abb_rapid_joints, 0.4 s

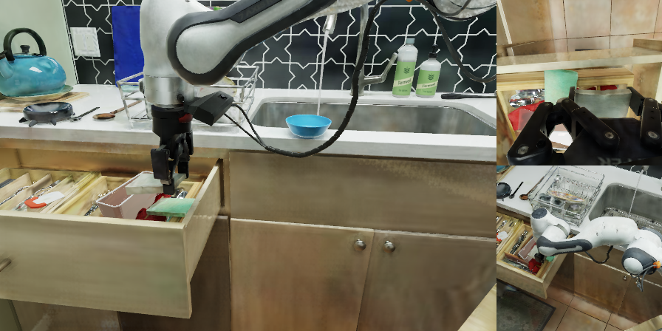R joints 20 47 21 -73 -17 120 3, 624 422 -38, 2 -1 -100, -63 78 -2, 73. Camera 40 709 271, 71 -58 -39, -63 -78 0
MoveAbsJ [19.7,46.5,21.0,-72.9,-17.3,119.6,2.6], vmax, fine, tool0;
g_MoveTo 72.9;

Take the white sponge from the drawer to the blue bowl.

MoveAbsJ [17.8,36.0,20.5,-74.1,-18.6,103.1,-0.7], vmax, fine, tool0;
g_MoveTo 49.1;
